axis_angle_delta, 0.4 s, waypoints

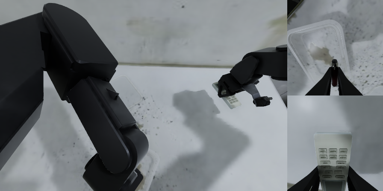R 479 -295 77, -1 0 -100, -34 94 1, 43. L 215 83 78, 2 0 -100, 64 77 1, 11. Base. Camera 220 27 500, 50 -1 -86, 0 -100 1

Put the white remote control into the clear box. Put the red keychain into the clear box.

right position: 0.5 -0.4 0.5; rotation: -0.57 -0.77 0.31 1.0; gripper: 0.0
left position: -0.5 -0.3 -0.1; rotation: -0.26 -0.10 -0.96 1.5; gripper: 0.0
